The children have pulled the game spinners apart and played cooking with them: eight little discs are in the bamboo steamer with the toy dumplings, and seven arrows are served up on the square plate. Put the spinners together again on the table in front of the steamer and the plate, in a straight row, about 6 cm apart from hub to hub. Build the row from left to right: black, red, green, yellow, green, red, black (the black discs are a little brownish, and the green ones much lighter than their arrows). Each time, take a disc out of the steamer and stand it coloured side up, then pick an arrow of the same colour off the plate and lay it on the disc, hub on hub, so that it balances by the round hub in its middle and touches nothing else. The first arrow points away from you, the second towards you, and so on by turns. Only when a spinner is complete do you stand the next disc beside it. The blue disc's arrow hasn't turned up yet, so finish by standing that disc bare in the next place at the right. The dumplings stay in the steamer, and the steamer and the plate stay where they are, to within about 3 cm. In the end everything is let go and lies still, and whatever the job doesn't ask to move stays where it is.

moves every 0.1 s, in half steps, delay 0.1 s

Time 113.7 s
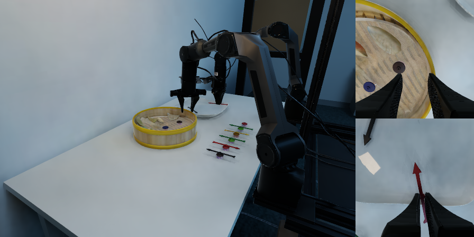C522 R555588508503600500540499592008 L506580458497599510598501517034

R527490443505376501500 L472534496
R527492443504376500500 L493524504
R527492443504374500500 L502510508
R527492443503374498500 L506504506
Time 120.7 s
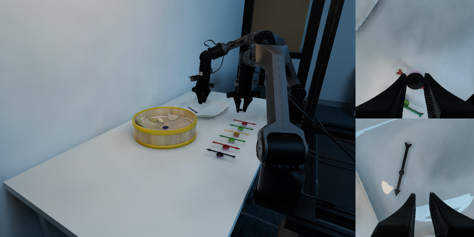C522 R530588514495600504579501561020 L575588478501600508600498507023

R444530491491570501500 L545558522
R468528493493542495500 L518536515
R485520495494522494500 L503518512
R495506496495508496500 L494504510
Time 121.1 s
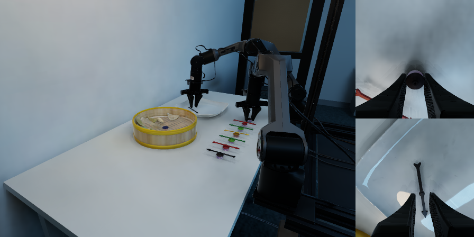C522 R522594514496600503596503528020 L584598480501600508600499508023

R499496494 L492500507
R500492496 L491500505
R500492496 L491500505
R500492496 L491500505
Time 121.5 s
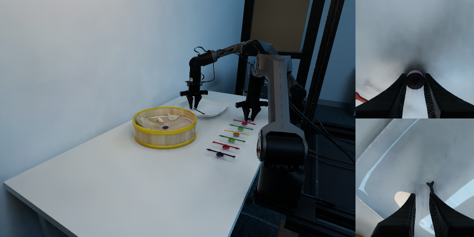C522 R521595514498600503596502527020 L584598481501600509600498508023

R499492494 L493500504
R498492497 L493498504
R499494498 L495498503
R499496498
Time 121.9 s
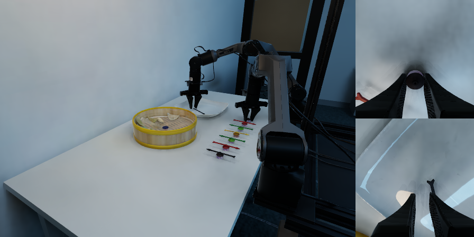C522 R521594513498600502596502526020 L583598481500600509600500508023

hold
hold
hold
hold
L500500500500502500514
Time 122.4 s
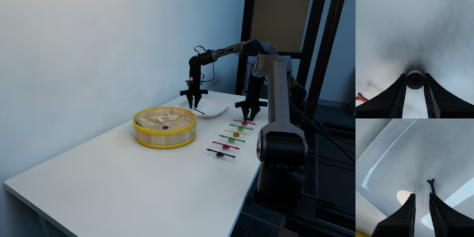C522 R521594513498600501596502526020 L583598481499600509600500508023

L500500500500502500511
R508500498 L500500500500502500506
R517500493500496500500
R532502484499490498500
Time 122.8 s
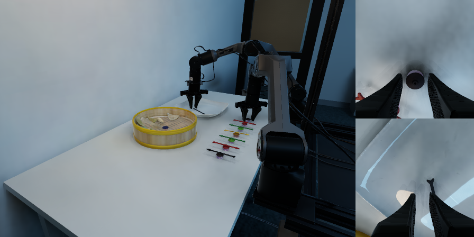C522 R523594513499600501596501526020 L583598481499600509600500508034

R541500476499486498500
R534500478500486500500
R523500484501490502500
R508498493500494504500
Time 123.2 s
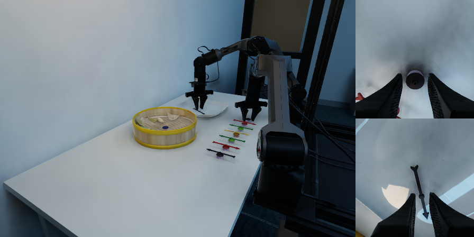C522 R529595509502600500595498531020 L583598481499600509600500508034

R501498497500496504500
R496498500502496503500
R496498500
hold
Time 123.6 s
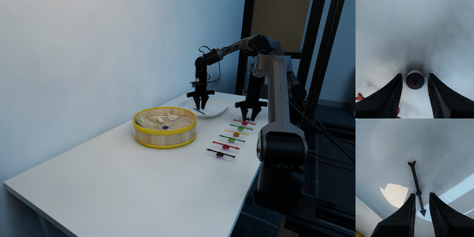C522 R530595509502600500595498533020 L583598481499600509600500508034

hold
hold
hold
hold
hold
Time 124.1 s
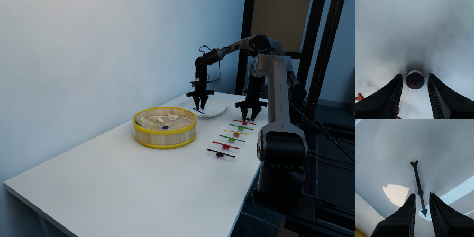C522 R529594508500600500594500533020 L583598481499600509600500508034

hold
R499510498
R496518498501498502500
R496520498
R499520498
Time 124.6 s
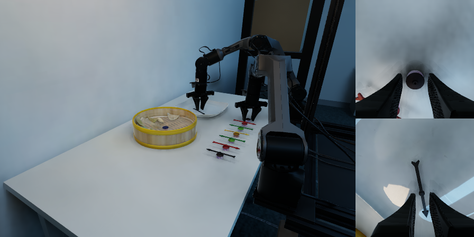C522 R529595508499600500594501534020 L583598481499600509600500508034

R501516502
R503514501
R503512501
R503512501
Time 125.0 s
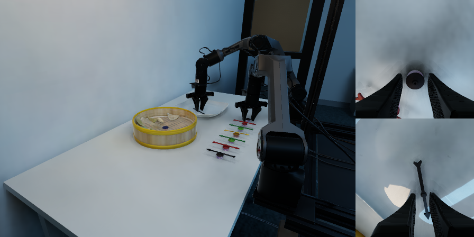C522 R529596508498600501594502534020 L583598481499600509600500508034

R503512501
R503512501
R503510501
R501506502
R501504502
hold
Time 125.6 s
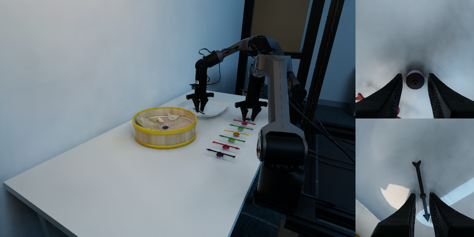C522 R529597508499600500594501534020 L583598481499600509600500508034

hold
hold
R501500502500500500495 L501484502502500499500
R501500502500500500495 L501468502505500497500
R500500500500500500492 L494434497506498499500
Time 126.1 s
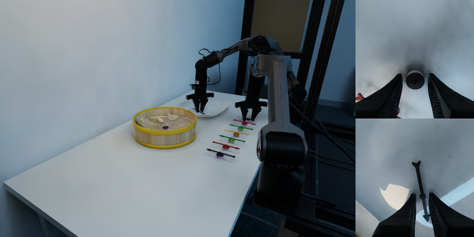C522 R529597508499600500594500534016 L583598481499600510600500508034

R500500500500500500493 L485404495508498498500
R500482500500500500494 L443400473504498500500
R500466500 L399408455502496503500
R503446498500492500495 L354436437498492504500
